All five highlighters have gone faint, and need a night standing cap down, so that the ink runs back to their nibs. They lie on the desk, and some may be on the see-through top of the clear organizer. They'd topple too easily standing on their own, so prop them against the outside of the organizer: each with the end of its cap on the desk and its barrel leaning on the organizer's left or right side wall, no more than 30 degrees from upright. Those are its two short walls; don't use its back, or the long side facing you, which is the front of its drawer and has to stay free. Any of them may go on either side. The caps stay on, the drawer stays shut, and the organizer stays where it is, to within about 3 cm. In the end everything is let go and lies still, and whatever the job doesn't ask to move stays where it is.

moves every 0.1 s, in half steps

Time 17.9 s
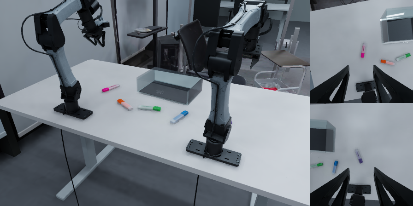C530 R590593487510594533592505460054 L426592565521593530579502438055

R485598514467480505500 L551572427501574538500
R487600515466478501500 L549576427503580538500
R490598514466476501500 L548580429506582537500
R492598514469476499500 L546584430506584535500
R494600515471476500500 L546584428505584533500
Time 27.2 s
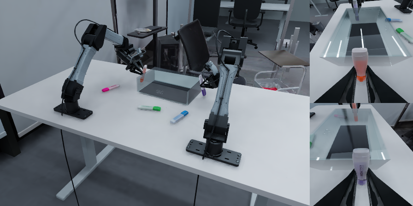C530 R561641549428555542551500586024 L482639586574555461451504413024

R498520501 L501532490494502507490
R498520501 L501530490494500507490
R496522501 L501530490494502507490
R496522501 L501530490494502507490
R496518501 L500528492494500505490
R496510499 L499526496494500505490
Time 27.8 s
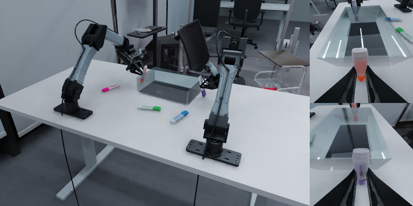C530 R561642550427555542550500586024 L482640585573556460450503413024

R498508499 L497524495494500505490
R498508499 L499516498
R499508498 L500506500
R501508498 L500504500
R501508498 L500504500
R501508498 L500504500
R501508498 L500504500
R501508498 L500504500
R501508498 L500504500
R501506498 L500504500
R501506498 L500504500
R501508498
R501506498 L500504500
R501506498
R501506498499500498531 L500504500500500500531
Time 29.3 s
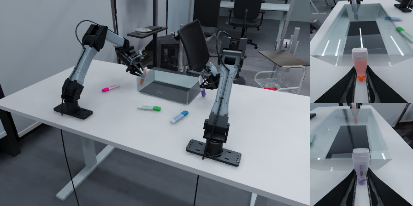C530 R561642550427554542550500587024 L482642585572556459450501413024

R501506498499500498531 L500504500500500500531
R501504498499500498518 L500500500500500500520
R502492501 L499484502
R502488501 L501480502
R502488501 L501480502
R502488501 L501480502
R510484495502502501500 L491478508503496497500
R520482489502506501500 L483474514503494497500
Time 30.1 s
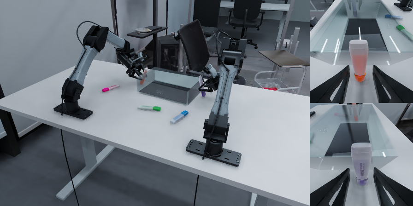C530 R561645549427555541550502587053 L482645584571557458450499413054

R532476482502510501500 L472470519503490497500
R543472475502512501500 L461468526503488497500
R554460474504516499500 L451466533503484497500
R556454473507516498500 L448466535506484495500
R521456456507504490500 L450464514502484507500
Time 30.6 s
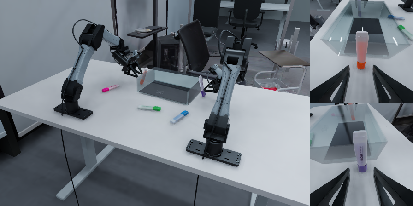C530 R568643544430555545556503583053 L474642589574557465457499410054

R488458442508494481500 L454464495497482516500
R460470417512476460500 L451474481492474535500
R444480398514462444500 L444486479487466550500
R435492389515452429500 L435500479486456563500
R440500386516446423500 L433510480486452569500
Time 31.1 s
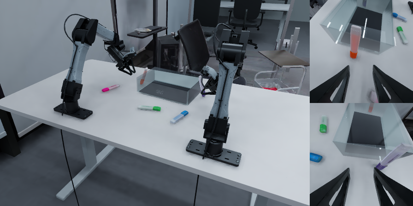C530 R558639526440571537537484591053 L464638585564572472476485404054

R443508387514444423500 L431514480489446572500
R445514390511442422500 L433516480491444572500
R443520398508442423500 L431518480494442571500
R445522405508442423500 L428518483496442572500
R446522413510442424500 L424518482496440572500
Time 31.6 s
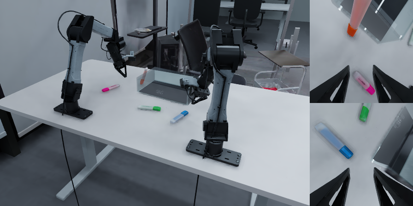C530 R540641505465591523484470594053 L453641579535592483515476404054

R450522421512444424500 L422518481498438570500
R456520431516444425500 L420516481502436570500
R460518438520446425500 L418512480507436569500
R472514454524454432500 L423510484510440564500
R483510466528460440500 L428510489513444556500
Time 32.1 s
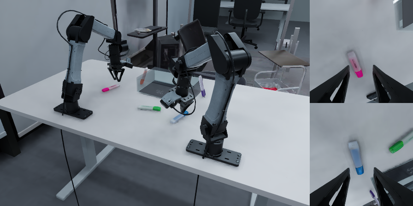C530 R524645490495597523434479572053 L441645573501599486555488417054

R500510485526476454500 L442510498512458543500
R507510496520484466500 L454510501511468533500
R515504505514496479500 L470504504510482522500
R518502503508500486500 L479502502508490515500
R516502501505502491500 L485500502507496510500
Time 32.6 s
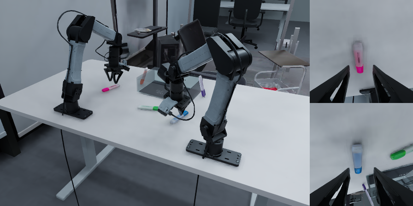C530 R523646488507594532424484563053 L436647572489599489569499427054

R513502500504502493500 L487498502506498508500
R511502499502502494500 L489498501504500507500
R511502499 L489496503505500506500
R508502500 L491496502
R507502498 L493496502
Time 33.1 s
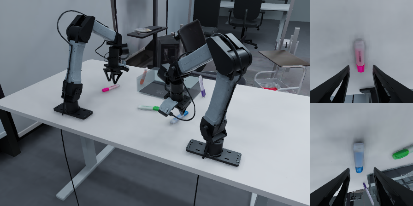C530 R524646488509594533424485563053 L434647572487599489569502428054

L497496503
hold
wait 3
R501520502493502496500 L500520500493498502500
R503540505484504489500 L499542502488498507500
R504554507479506487500 L499556502483496509500
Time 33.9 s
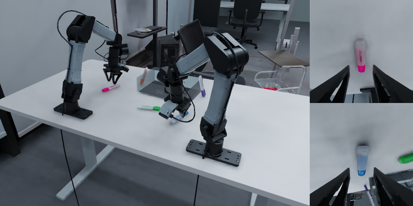C530 R525651487514595527423493564053 L434649572484598488569502428054

R500548513483506489500 L499566504480496511500
R494526519491506495500 L503550509488496507500
R494516521494506498500 L505536512493496504500
R494506521 L507522512
R495504517 L505518510
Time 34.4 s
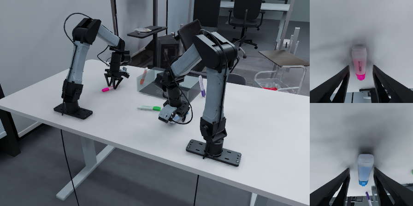C530 R526656488519596521424501565053 L434655572480596481570500428054

R497504512 L505516510
R495504511 L506514508
R495504511 L506514508
R495504511 L505514510
R498504508 L503512505
R499504502 L501508502
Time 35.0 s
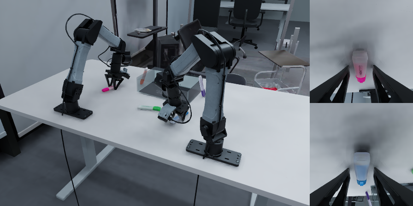C530 R525656489519596521425501566053 L434657573480596481570500429054

L501504502
hold
hold
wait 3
L496502499
hold
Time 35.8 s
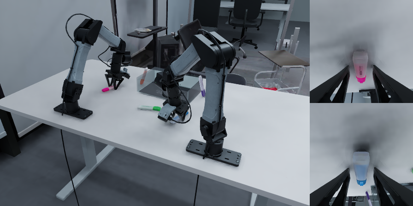C530 R525656490519596521425501566053 L434657573480596480570500429054

hold
hold
hold
hold
R501504498498500499460 L499502498498500499460
R501502498498500499460 L499502498498500499460
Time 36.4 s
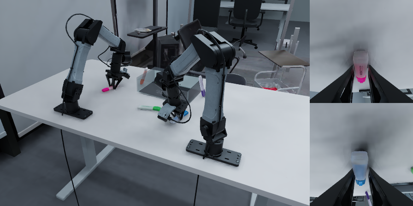C530 R525656490519596521425500566032 L434657573480596480571500429035

R502502494498500499479 L501502498500502500477
R502502494498500499488 L501500498500502500488
R502502492498500499488 L501500498500502500488
R502502492498500499488 L501500498500502500488
R503490505501502502490 L505486506503502497490
R506478516505506504490 L507472512506502493490
R535458531503522520490 L522454511503518476490
